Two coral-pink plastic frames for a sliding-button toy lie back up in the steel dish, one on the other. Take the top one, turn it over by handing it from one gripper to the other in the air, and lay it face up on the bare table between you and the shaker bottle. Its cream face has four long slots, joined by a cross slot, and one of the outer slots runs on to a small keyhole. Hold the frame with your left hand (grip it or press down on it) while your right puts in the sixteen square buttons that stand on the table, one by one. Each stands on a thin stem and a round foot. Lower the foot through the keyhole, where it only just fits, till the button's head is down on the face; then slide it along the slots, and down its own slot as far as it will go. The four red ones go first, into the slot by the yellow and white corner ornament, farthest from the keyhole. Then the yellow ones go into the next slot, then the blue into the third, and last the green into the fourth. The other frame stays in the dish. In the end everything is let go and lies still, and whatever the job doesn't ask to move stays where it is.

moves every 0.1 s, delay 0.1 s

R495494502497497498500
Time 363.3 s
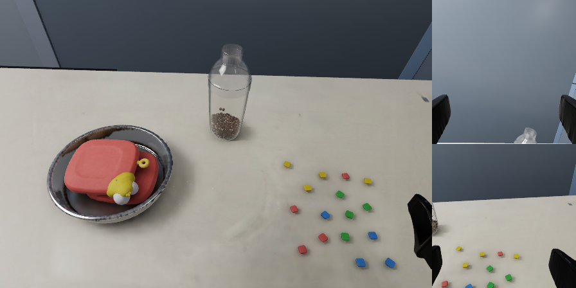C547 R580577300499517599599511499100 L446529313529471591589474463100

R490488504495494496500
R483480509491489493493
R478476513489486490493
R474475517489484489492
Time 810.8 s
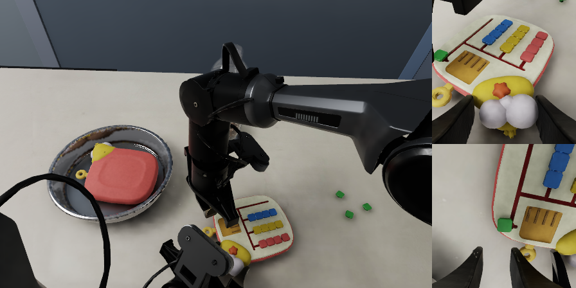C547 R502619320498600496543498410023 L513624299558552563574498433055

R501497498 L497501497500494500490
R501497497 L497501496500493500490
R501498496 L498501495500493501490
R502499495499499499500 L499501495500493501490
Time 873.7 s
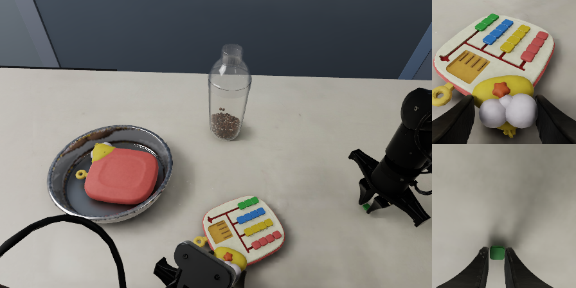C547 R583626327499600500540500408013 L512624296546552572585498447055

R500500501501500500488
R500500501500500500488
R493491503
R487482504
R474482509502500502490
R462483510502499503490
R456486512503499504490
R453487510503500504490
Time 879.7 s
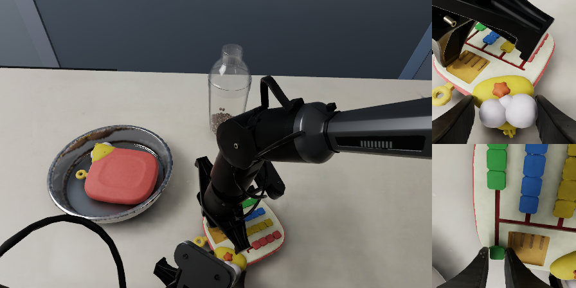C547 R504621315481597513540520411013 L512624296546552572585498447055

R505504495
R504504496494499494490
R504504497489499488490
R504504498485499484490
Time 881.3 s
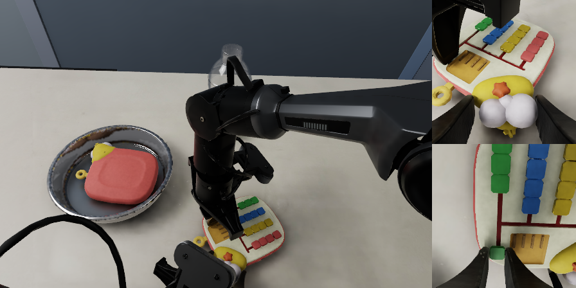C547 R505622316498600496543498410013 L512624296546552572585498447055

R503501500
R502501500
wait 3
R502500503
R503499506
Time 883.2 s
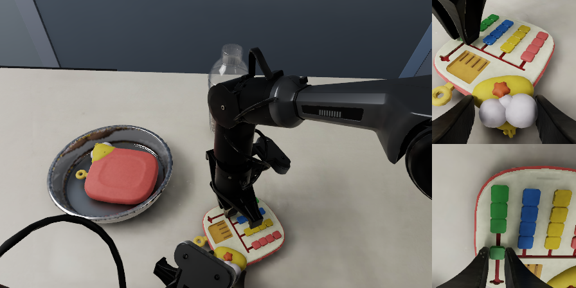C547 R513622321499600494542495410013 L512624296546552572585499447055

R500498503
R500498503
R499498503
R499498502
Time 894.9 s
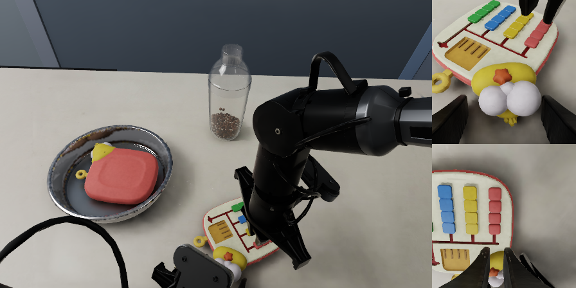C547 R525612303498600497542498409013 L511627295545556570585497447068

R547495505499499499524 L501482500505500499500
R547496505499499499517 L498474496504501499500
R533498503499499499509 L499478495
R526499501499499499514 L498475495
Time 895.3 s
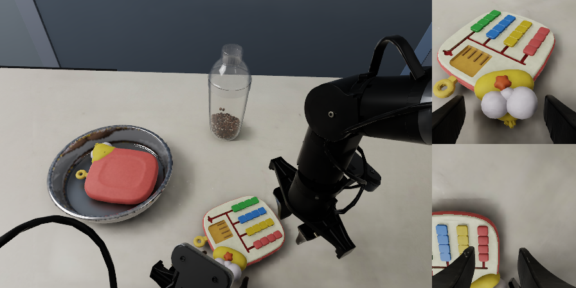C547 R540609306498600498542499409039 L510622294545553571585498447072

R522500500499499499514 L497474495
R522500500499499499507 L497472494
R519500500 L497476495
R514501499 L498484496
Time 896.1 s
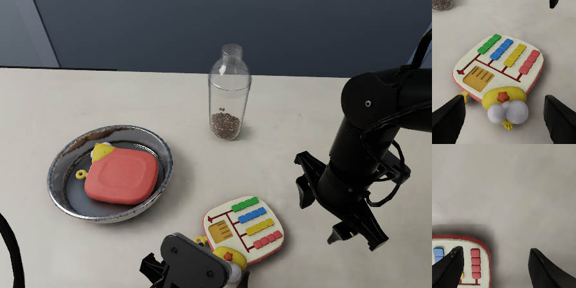C547 R548607308499600498543498410059 L509611293545553572585499447072

R509502498 L500489497
R509502498 L501488497
R508502498 L501489497
R506502497 L502491497
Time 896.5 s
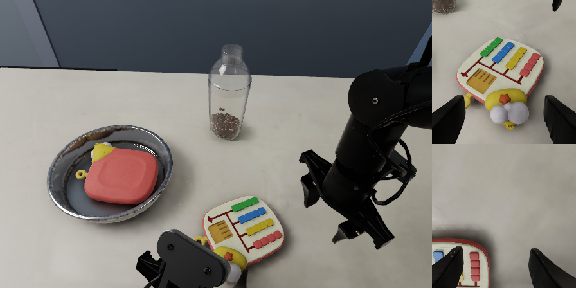C547 R550607308498600497542498409060 L508608292545553572585499448072

R505503497 L503494497
R504503497 L503495498
R504503497 L504496498
R504503497 L504496498
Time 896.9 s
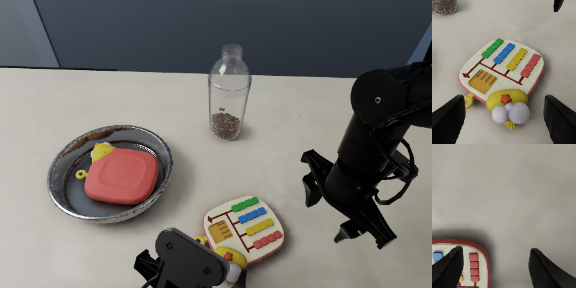C547 R550607308499600497542498409060 L508607292545553572585499448072

R503502498 L504496498
R502501499 L503496498
L503497499
L502498499
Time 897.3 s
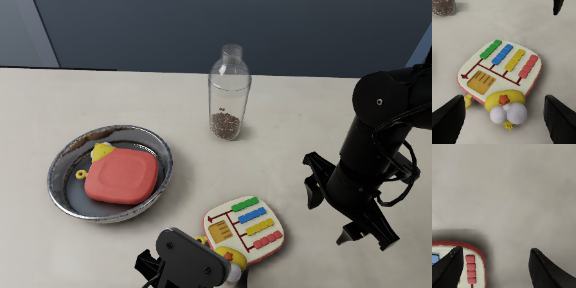C547 R551607307499600496543497410060 L508607292545553572585499447072

hold
hold
hold
hold
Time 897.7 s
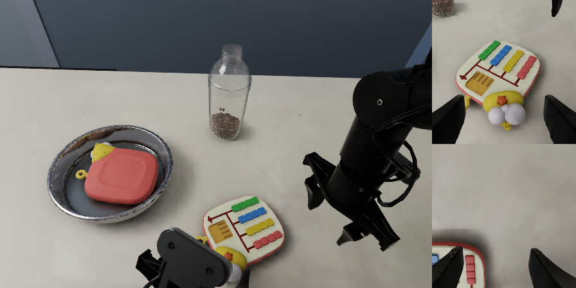C547 R551607307499600496543497410060 L509606292546553572585499447072

hold
hold
hold
hold
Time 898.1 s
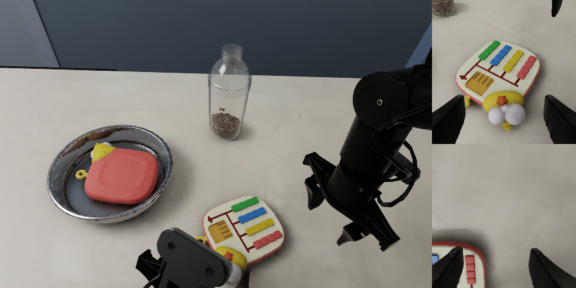C547 R551607307499600496543497410060 L509606292546553572585499447072

hold
hold
hold
hold
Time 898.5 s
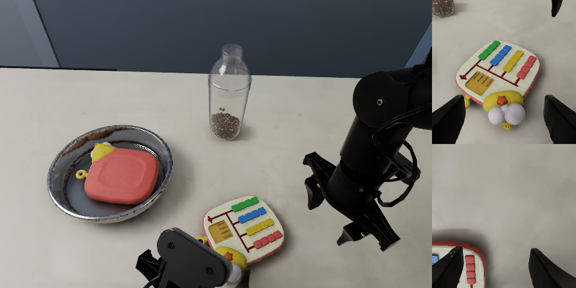C547 R551607307499600496543497410060 L509606292546553572585499447072

hold
hold
hold
hold
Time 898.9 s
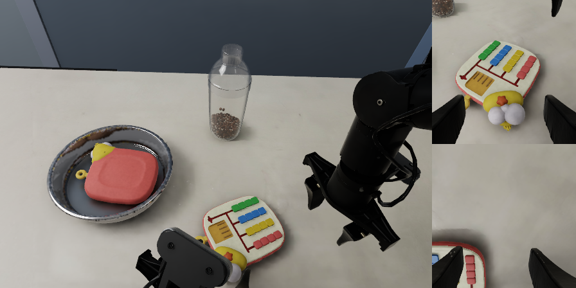C547 R551607307499600496543497410060 L509606292546553572585499447072

done
